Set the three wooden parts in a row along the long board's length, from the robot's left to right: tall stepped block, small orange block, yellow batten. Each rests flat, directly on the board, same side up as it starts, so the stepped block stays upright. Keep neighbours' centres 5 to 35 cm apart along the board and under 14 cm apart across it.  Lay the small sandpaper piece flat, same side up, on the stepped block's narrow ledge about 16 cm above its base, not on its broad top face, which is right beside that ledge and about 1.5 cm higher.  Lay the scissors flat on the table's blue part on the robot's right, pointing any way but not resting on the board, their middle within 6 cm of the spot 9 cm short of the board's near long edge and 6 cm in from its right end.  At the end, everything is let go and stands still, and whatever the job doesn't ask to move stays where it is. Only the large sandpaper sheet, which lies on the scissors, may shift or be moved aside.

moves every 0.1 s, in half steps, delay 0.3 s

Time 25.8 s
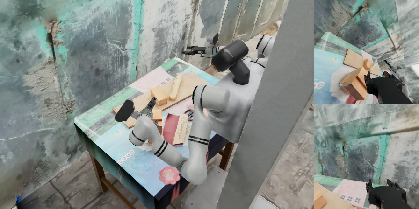C543 R543713609416527546549502587064e629703522 L489695461506544590555424534063e527683371

L505540450522492470500
L505546460524492470500
L506554474524492468500
L504558488524492470500
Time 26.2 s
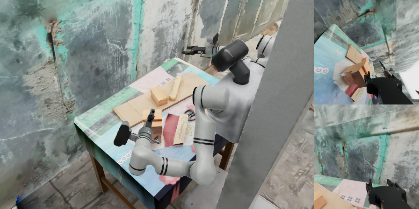C543 R543713609416527546549502587064e629703522 L489701448508531595539411526063e533685371

L504536498514496482500
L504530504510498486500
L500532506512496486500
L502536506512496484500
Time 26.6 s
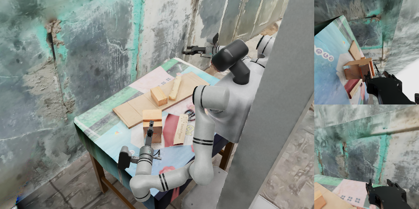C543 R543713609416527546549502587064e629703522 L490711443508516598520403514063e534689375

L500524506508498490500
L500520506506500494500
L500516506506498494500
L502514504504498494500
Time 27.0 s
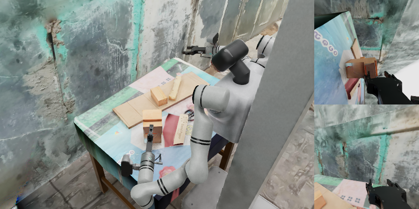C543 R543713609416527546549502587064e629703522 L491718444506507600508401506063e531692379

L500512504504498496500
L500512504504500496500
L500512504504500496500e482496500
L500510502502500496500e484494500
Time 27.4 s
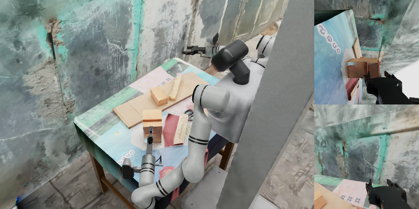C543 R543713609416527546549502587064e629703522 L491722445505503600504400503063e528693381

L494508500502498498500
L496504500
hold
hold
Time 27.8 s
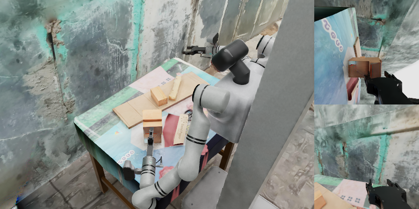C543 R543713609416527546549502587064e629703522 L491724446505501600500400501063e525692381

hold
L500500512
L500500524
L498502526
L498502514
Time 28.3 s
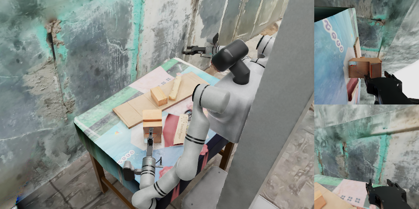C543 R543713609416527546549502587064e629703522 L491724446506500600500400500063e524693382

L498500510
L498500512
L498500512
L500502512
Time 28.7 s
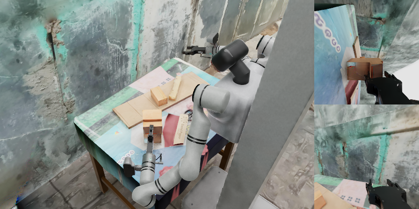C543 R543713609416527546549502587064e629703522 L491724450506500600501400500063e526694383

L500502512
L500502512
L500502508
L500502502500498498460
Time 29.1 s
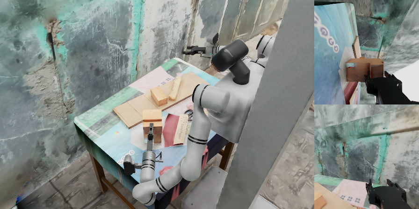C543 R543713609416527546549502587064e629703522 L491724453506500600501400500063e528695384

L498502500500498498460
L498500500500498500460
L498500500500500500460
L498500500500500500460
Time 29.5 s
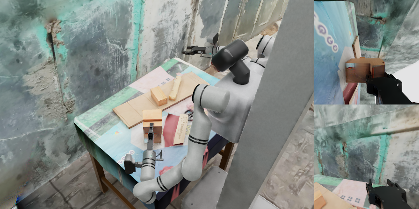C543 R543713609416527546549502587064e629703522 L491724454505500600500400500052e529696384

hold
hold
hold
hold
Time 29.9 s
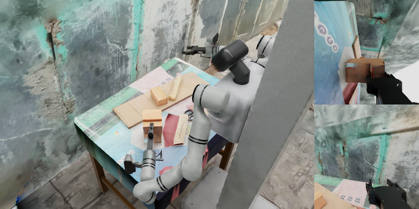C543 R543713609416527546549502587064e629703522 L491724454505500600500400500053e529695384

L498476500
L498450500
L498432506504494502490
L494426516506488502490
L493442534506492502490
L491456546504498504490
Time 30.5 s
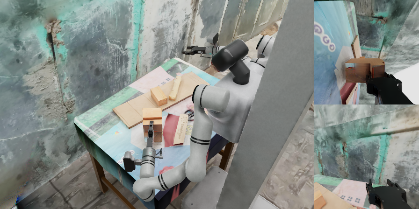C543 R543713609416527546549502587064e629703522 L492722454506503600499400503053e532695383

L491470560504492502490
L495478570506486502490
L495486572506482500490
L493486570504478500490
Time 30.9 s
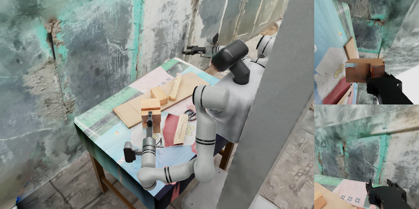C543 R543713609416527546549502587064e629703522 L490712461501502600499400502053e539696383

L495486570504476500490
L495486570506476500490e557506533
L493486570506476500490e552500531
L493486568506476502490
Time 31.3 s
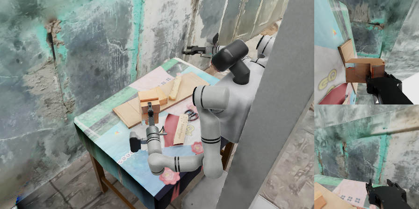C543 R543713609416527546549502587064e629703522 L488711477488503599500400503053e550700391

L491486570504476502490
L495486570504476500490
L493490564504476500490
L493494558504478498490
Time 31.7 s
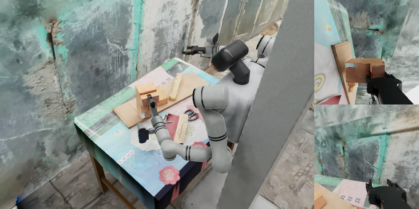C543 R543713609416527546549502587064e629703522 L487711491472502596500400502053e560701398

L495490536506488500490
L498494528506492500490
L496504528504492498490e484506502
L504510524504496498490
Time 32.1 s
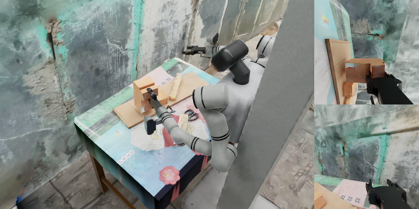C543 R543713609416527546549502587064e629703522 L486712504457502590500400502053e563700398

L502510512
L502510506506502498490
L504492506508502500490
L506486508506502502490
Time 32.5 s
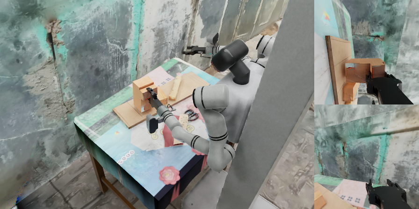C543 R543713609416527546549502587064e629703522 L486717507453503588500400503053e561701398

L506490508506502502490
L506494508506504502490e488502496
L506494508506504500490e486502494
L506498506
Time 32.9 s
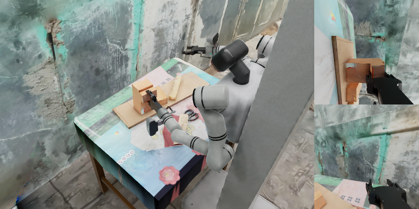C543 R543713609416527546549502587064e629703522 L485720507452503588499400503053e560701399

L506502506
L504500504
L504498502500500500514
L502498502500500500512e492500492
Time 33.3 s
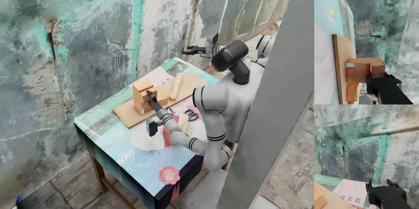C543 R543713609416527546549502587064e629703522 L486720508453501588499400501053e558702398

L502498502500500502510e492500494
hold
hold
hold
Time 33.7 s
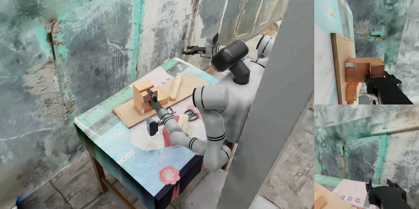C543 R543713609416527546549502587064e629703522 L486720508453500589500400500061e558702398

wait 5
R512508492490506492500 L510500482
R526514482482512484500 L519500464
R536524473480512476500 L521502448
R540530469478514474500e524496504 L519502444
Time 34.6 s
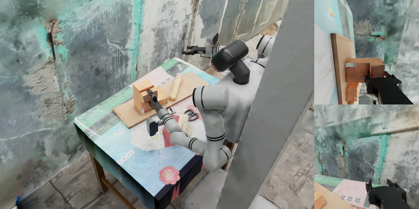C543 R543713609416527546549502587064e629703522 L486720508453500588500400500062e557702398

R543530465478514474500e524492508 L499502444
R547530465480514474500 L479502446e477484454
R547532463478514474500 L469500446e467486454
R541530461476514476500 L469500450
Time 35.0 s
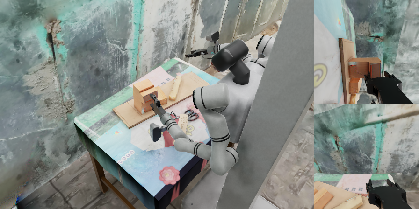C543 R550717603426548548559511580064e632702522 L490720498454500589500400500062e562698391

R541530461476514476500 L467500450
R541530459478514476500e502486532 L465500451
R543528459478512476467e501484534 L465498455
R547528461478512476467 L467498460
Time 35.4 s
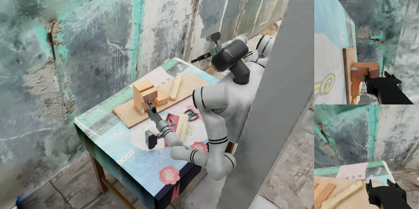C543 R559724595441568545570514570064e632701525 L484721488453500588500400500062e557695384

R543528461476514476478 L484498478
R541528459476514476494 L496498494
R541526457476514476500
R541528457476514476500
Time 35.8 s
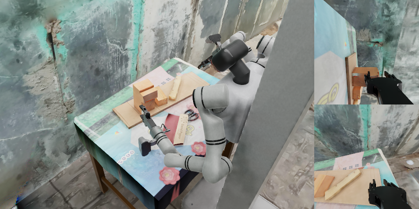C543 R567730587456581537578514562037e631699530 L478721480453500588500400501062e553693380

R539526457476514476500
R537524457476514478500e494482528
R522514474486508486500e510482524
R520512480488506488500
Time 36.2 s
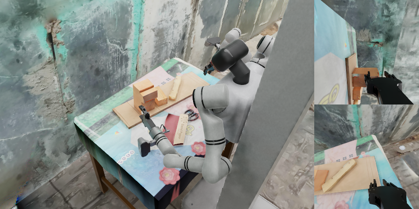C543 R577737577476594523587510549032e627696536 L477721479453500588500400501062e552693379

R522514476486508488500
R520512472486506488500
R514508478490504490500e510484518
R508508482492504492500e516482522
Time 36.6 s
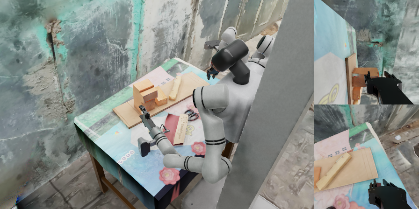C543 R582740572487598514591506541031e626694540 L477721479453500588500400501062e552693379

R512506490494504494500
R510506490494504494500
R508504488494502494500
R504504488496502496500e516480518
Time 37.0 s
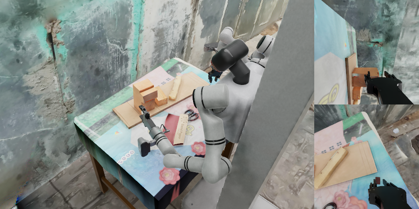C543 R585742567495600506593503537031e627691543 L477721479453500588500400500062e552693379

R504504488496502496500e522476522
R510502494496502496500
R508502496
R502502496 Le492496494
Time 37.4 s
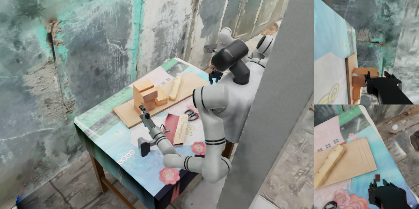C543 R586744564498600502594501534031e628689544 L477720479453500588500400500062e552693379

Re508488510 Le492496494
Re508488510
R502498502
hold
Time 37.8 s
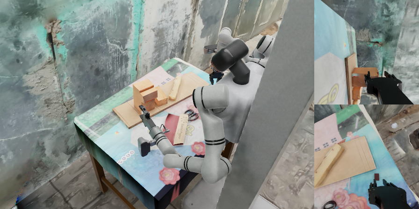C543 R587744563499600500594500533031e629688546 L478720479454500589501400500062e552692379

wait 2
R502520500
R504540500
R506530498
R504526500e516492504
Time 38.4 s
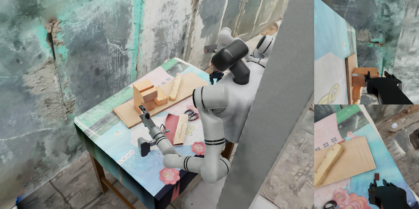C543 R587744563499600501594500534031e631687547 L477720479453500588500400500062e551692378

R500528502e516490506
R504524502
R502520500
R502520500
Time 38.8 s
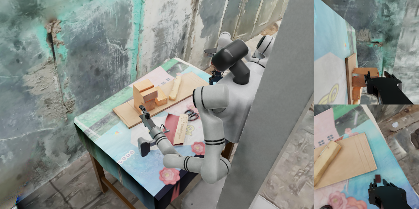C543 R587750563499600500594501534031e633688545 L477720479453500588500400500062e551692378

R502518500
R502516500
R500516500
R500516500e502498502
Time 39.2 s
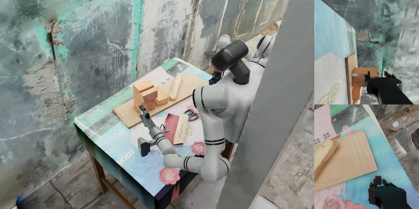C543 R588755563499600501594500533031e635688544 L477720479453500588500400500062e551692378

R500512500e502496504
R502506500498500498488
R502502500498500498488
R502502500500500498492
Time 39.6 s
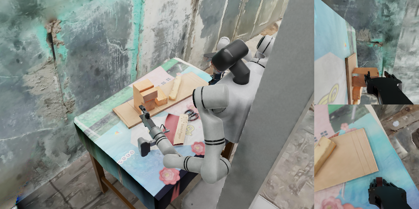C543 R588758563499600501594500534031e635688544 L477720479453500588500400500062e551692378

hold
hold
hold
R500500500500500500507
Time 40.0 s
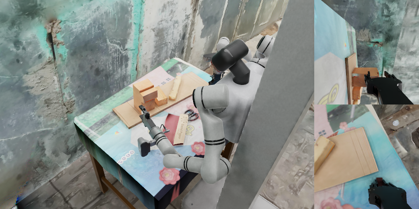C543 R588758563500600500594500533023e635688545 L477720479453500588500400500062e551692378

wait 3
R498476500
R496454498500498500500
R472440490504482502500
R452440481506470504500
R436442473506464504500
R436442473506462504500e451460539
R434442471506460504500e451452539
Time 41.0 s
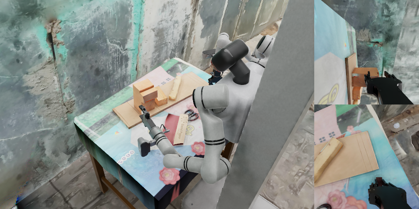C543 R586751562500600501593499537023e633686547 L477720479453500588500400500062e551692378

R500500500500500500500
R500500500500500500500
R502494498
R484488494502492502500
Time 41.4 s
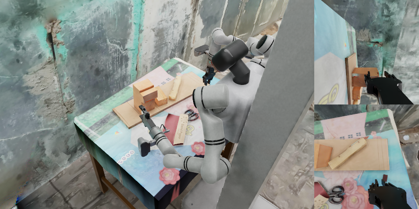C543 R573740556496600504580500560020e623679553 L477720479453500588500400500062e551692378

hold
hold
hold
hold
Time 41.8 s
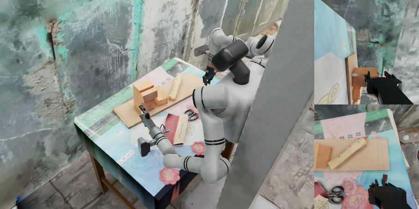C543 R574740556497600504580500560020e624679554 L477720479453500588500400500062e551692378

R514512508498508500514
R528524514496514498511
R542534519496520496507
R542536521496524498500e546498495
R542538519496522498500e544498493
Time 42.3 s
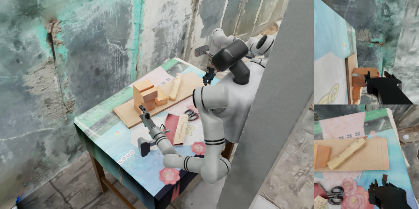C543 R575741557498600504581500558027e625679553 L477720479453500588500400500062e551692378

R536536517496518498500
R524526510498512498500
R512524504
R504526500
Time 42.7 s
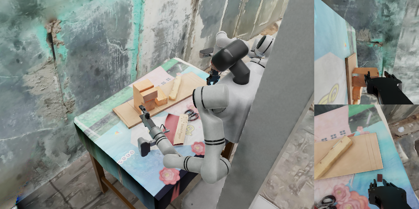C543 R582747560499600501588500547031e632680552 L477720479453500588500400500062e551692378

R504524500
R502520500
R500518500
R500514500
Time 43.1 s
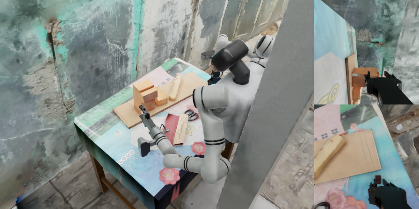C543 R585753562500600501591500542031e635682550 L477720479453500588500400500062e551692378

R502514500
R502516500
R502516500
R500508500
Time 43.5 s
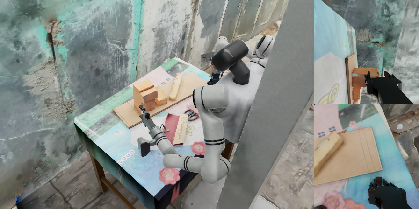C543 R585756562500600501591500542031e635683549 L477720479453500588500400500062e551692378

R500504500
R502504500
R502504500
R502504500
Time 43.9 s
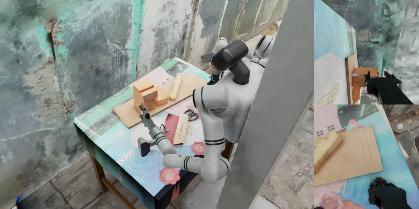C543 R585758562500600501590500543031e635684548 L477720479453500588500400500062e551692378

R502504500
R502504500
R502504500
R502504500
R502504500
R502504500
R502504500
R502504500
hold
R502502500
R502502500498502500489
R502502500498502500489
R502502500500502500492
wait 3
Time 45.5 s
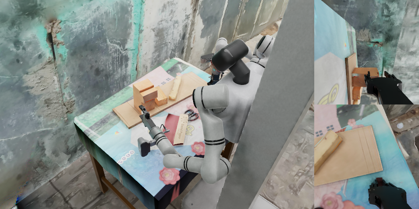C543 R585758562500600500591500542023e635684548 L477720479453500588500400500062e551692378

R502500500500500500507
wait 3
R498478498
R496456498500498500500
R470442494502484502500
R452440485504474502500
R436438477506468504500
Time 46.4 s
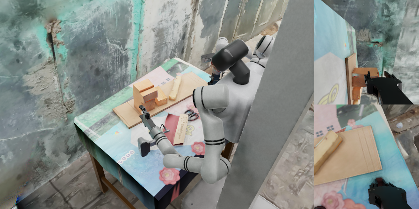C543 R586756561500600500591500542023e635683549 L477720479453500588500400500062e551692378

R434440477506466504500
R434444473506464504500
R434446471506466504500
R434450469506466504500e438454521
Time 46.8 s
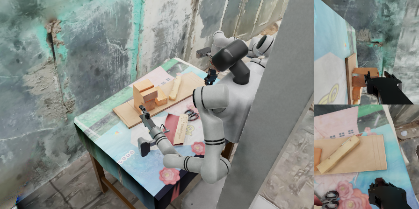C543 R578745558499600502584500555023e628679553 L477720479453500588500400500062e551692378

R434450469506466504500e438446521
R436450473506468504500
R436454471506470504500
R437460467504472502500
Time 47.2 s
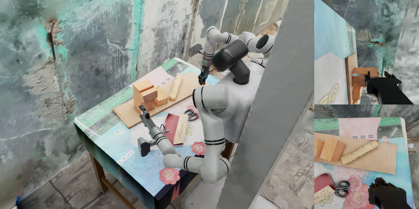C543 R563734552495600506566499575023e614672557 L477720479453500588500400500062e551692378

R439464465504472502500e442454497
R462476477504482502500e466460503
R460474481504482502500
R452470475504478502500
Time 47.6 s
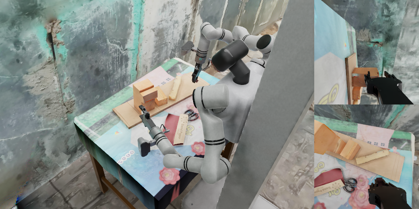C543 R551725546492599508549497587023e602664558 L477720479453500588500400500062e551692378

R462478477502484502500
R462480475502484502500
R452476469504478502500e458464485
R462480473502482502500e470468488
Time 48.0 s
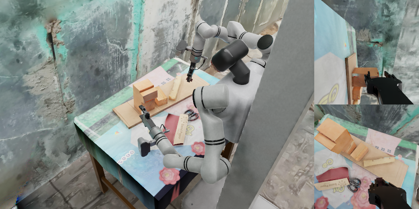C543 R543720542490599510538495592023e594658557 L477720479453500588500400500062e551692378

R462478475502484502500
R452476471504480502500
R462482475502484502500
R464482475502484502500
